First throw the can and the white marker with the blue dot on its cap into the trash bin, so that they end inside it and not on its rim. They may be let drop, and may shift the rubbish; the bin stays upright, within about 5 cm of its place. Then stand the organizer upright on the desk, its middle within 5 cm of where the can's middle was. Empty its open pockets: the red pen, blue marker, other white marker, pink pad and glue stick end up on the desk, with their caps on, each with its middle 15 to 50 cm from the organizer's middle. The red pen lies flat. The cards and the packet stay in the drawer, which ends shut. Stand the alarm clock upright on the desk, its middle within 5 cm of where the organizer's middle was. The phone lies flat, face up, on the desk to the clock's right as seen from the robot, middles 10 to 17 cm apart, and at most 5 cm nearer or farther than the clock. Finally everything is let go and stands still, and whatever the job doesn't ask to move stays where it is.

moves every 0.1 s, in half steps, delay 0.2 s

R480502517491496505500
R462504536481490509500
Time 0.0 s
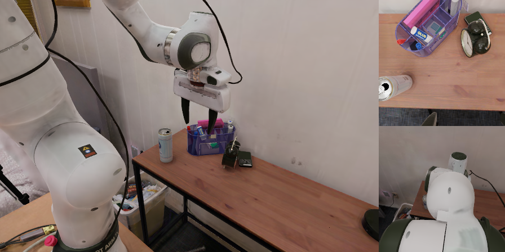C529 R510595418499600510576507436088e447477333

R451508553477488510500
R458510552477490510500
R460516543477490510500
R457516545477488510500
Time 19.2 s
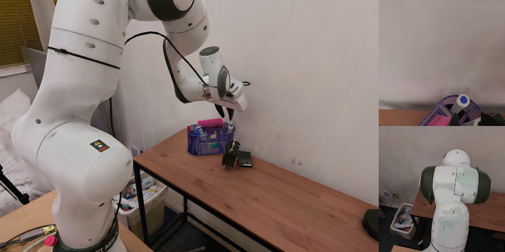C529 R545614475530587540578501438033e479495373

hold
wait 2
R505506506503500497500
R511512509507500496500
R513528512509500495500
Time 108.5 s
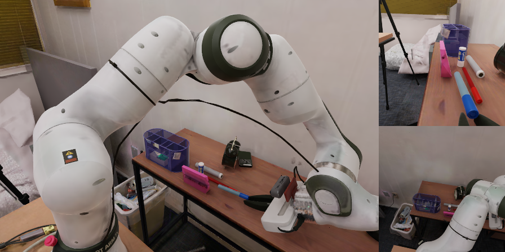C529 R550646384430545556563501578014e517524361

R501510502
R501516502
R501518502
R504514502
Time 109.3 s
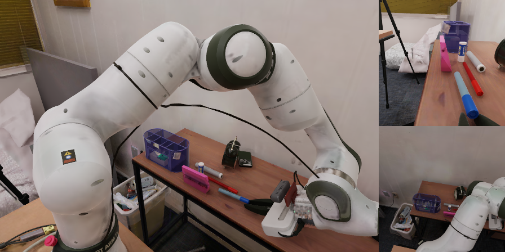C529 R550650384430544556563501578014e518527361

R501500502502502499540
R501500502502502499540
R505490496500500500540
R509480492500500500540
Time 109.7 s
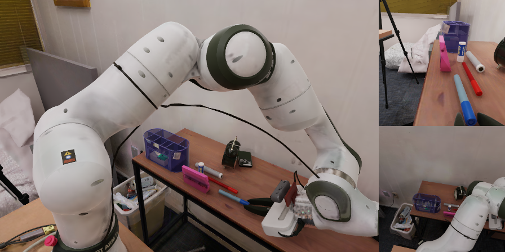C529 R551650384431544557563500577043e518527360

R517460486500500500530
R523450480501500502514
R517438486490512498500
R509432495480522496500
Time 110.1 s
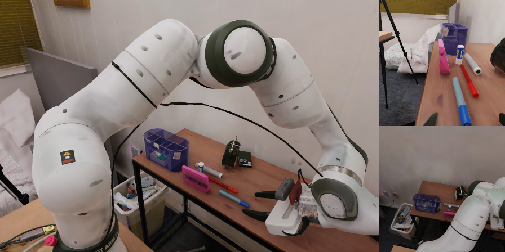C529 R554643382431544557564500577086e516522359

R495426507476528491500
R495426512478528493500
R498436513478528493500
R496434514478528493500
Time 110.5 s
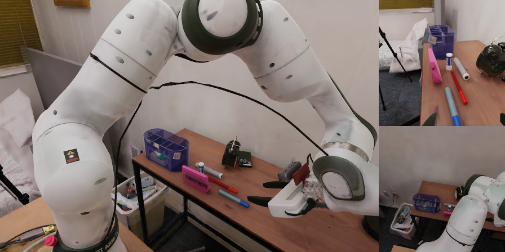C529 R556629382443556561577508564086e506507356

R493434522476528494500
R487436527476528494500
R485444534476528494500
R484450540476528494500
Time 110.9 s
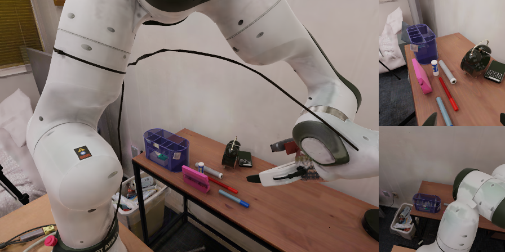C529 R556615386459568561588514545086e490492351

R481458548478526493500
R482468550478526493500
R478480554479526494500
R481484557479524494500
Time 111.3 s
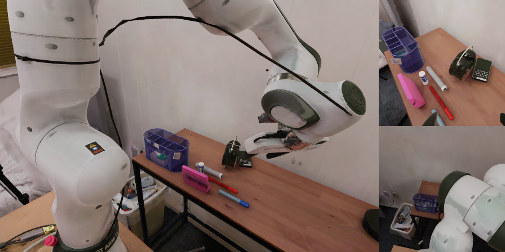C529 R553606396474578556596515524086e475483343

R480492560478524496500
R480498560476526494500
R480506560478526493500
R481510557479526494500
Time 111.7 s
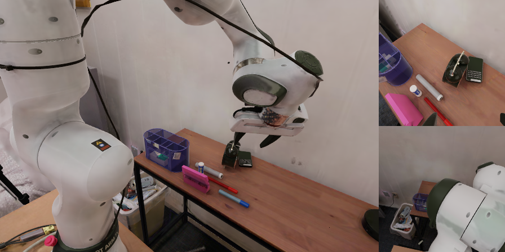C529 R549604408486587547599514503086e468480341

R483514557479526494500
R486518557478526496500
R492514536486514496500
R495512528489512496500
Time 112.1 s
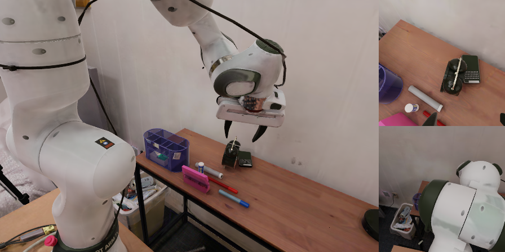C529 R545606421497594535598509483086e467480344

R500512524489516496500
R492516536485516495500
R494512527490510498500
R502508511493508498500
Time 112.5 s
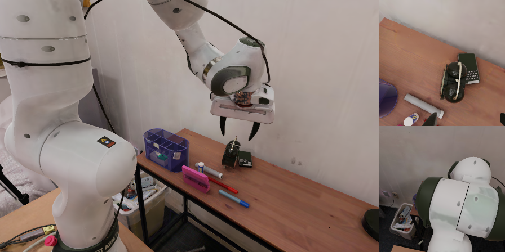C529 R544609427503596527596505473086e468482349

R501506510494508500500
R495510518493508498500
R495510518493506498500
R499506511493506498500
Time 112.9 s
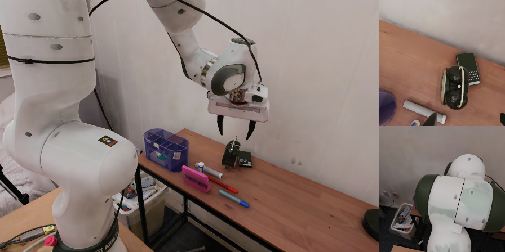C529 R543611430505597522594503467086e469483353

R499506511494506500500
R499508511494506500500
R501508510496504498500
R500504506
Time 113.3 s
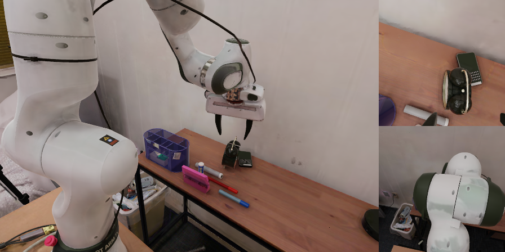C529 R543612433507598519593501463086e469484356

hold
hold
hold
hold
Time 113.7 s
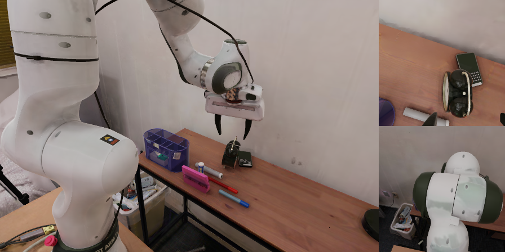C529 R543612434507598517593500462086e470485359

hold
R501518502
R502536506
R505550512
R507550515
R508546512
R508546512
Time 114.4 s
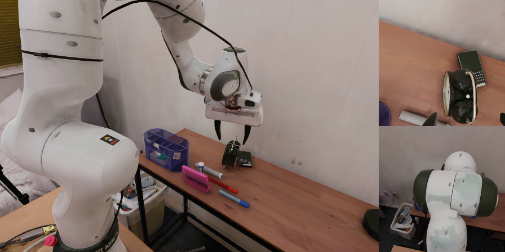C529 R543621435507598517593499462086e472488364

R506548513
R506546516
R506540513
R505522509
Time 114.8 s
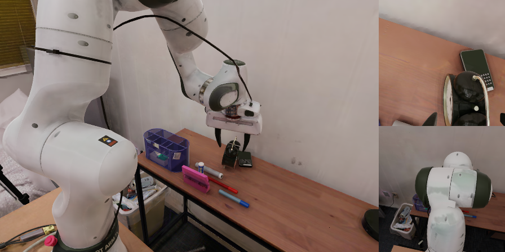C529 R545631437507598517593499462086e475492370

R502516506
R502516506
R502522506
R504520507
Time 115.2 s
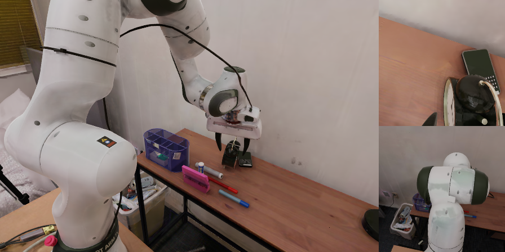C529 R545635438507598517593500462086e477495374

R502514506
R502512506
R501516504
R502514506
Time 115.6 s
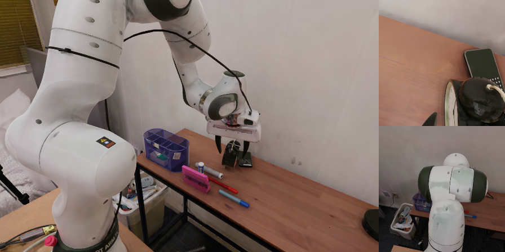C529 R545638439507598517593500462086e478497376

R501508504
hold
hold
hold
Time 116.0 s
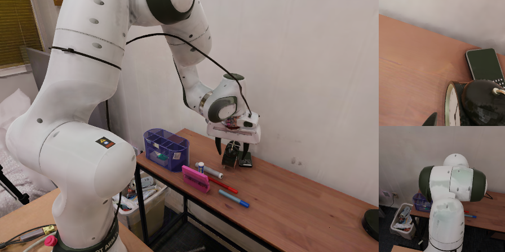C529 R546640440508598517593499462086e479498377

hold
hold
hold
hold
hold
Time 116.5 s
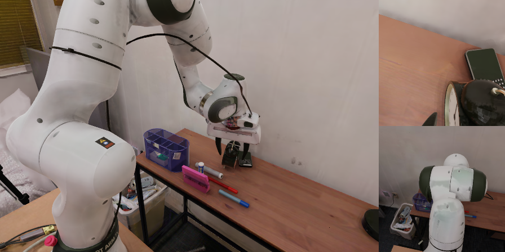C529 R546640440507598517593500462086e479498377

R500500500500500500460
R500500500500500500460
R500500500500500500467
R500500500500500500486
R500500500500500500490
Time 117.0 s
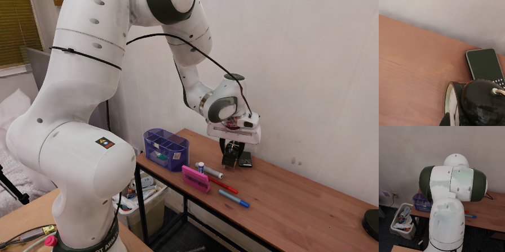C529 R546640440507598517593500462050e479498377

R500500500500500500490
R500500500500500500490
R500478500
R500456500
R499460498
R496482495
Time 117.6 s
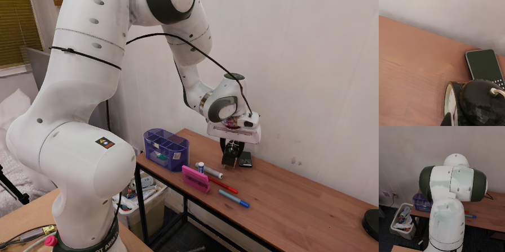C529 R546637440508598518593500462050e479498376

R499506496
hold
R503496503
R501494502
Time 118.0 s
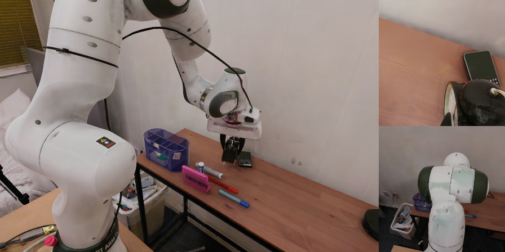C529 R546635440507598517593500462050e478496374

hold
hold
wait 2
R487498522
R478498545
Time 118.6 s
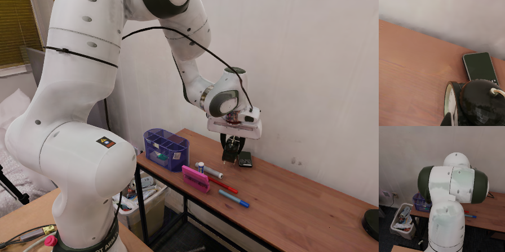C529 R546635440507598517593500462050e477496375

R470496563
R476496561
R478494557
R478492559
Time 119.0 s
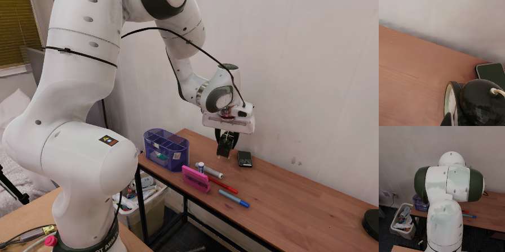C529 R540634450507598518593500462050e475497378

R475498559
R479502552
R488504535
R493512525
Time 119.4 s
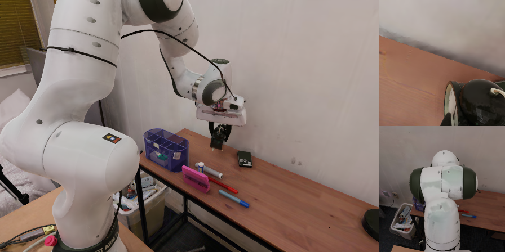C529 R534633462507598518593500462050e473499382

R495520518
R494524521
R494520521
R498512515
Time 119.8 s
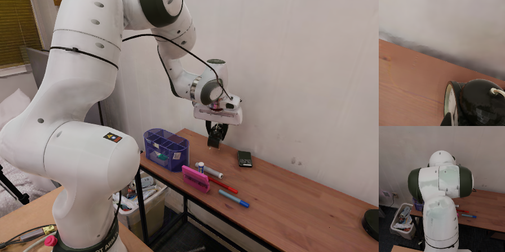C529 R533636466507598517593500462050e472501385

R499512508
R501514504
R501518502
R501518504
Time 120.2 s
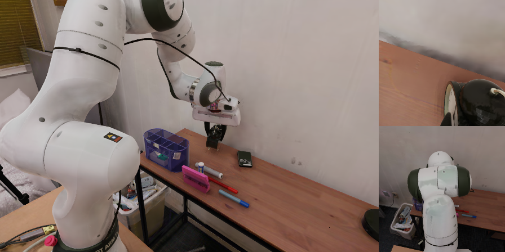C529 R532638468507598517593499462050e473504387

R501516504
R501510504
R503504503
hold
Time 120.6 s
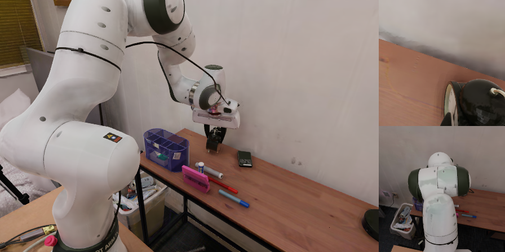C529 R532640468508598517593499462050e473505388

hold
hold
hold
hold
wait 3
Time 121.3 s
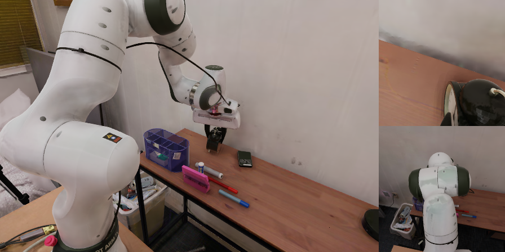C529 R532640468507598517593500462050e473505388

R500500500498500501534
R500500500498500501534
R497490497498500501524
R498478494500500500505
R494450487
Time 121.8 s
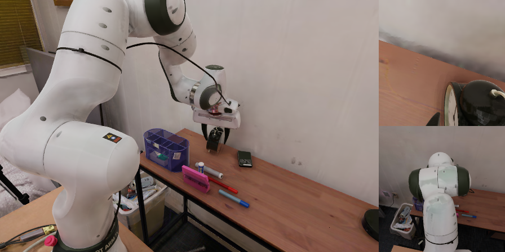C529 R533640468507598517593500462083e473504387

R491430481
R490420479
R491424481
R493430480
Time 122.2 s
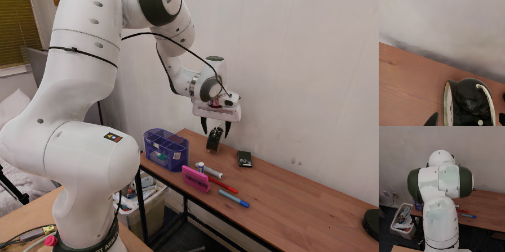C529 R532627467507598518593500463083e471498381

R491428481
R493456485
R496486490
R500510494
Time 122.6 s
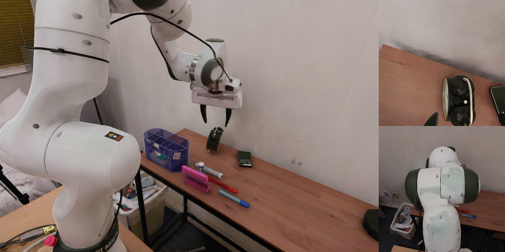C529 R530613464507598518593500463083e468492374

R500506497
hold
hold
hold
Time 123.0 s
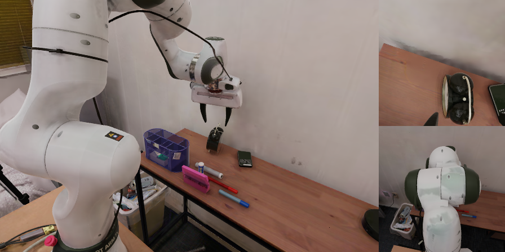C529 R531615464507598517593500462083e468491373

hold
hold
hold
hold
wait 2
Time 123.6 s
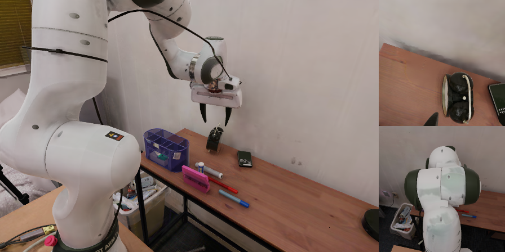C529 R530615464507598517593500462083e468491373

hold
hold
hold
hold
